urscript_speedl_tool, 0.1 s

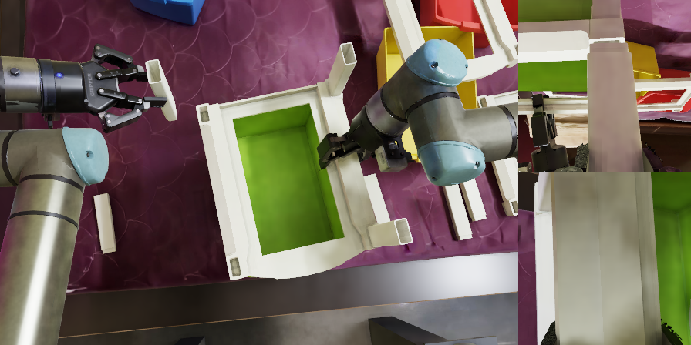R 155 854 189, -32 91 -26, -92 -36 -13, 67. L -167 674 271, 85 50 18, -21 0 98, 39. Camera 1229, 0 98 19, 100 0 0

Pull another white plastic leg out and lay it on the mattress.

speedl(in_tool([0.000, 0.000, 0.000, 0.00, 0.00, 0.00]), a=5) # right
rq_move(138) # right
speedl(in_tool([0.000, 0.000, 0.000, 0.00, 0.00, 0.00]), a=5) # left
rq_move(186) # left
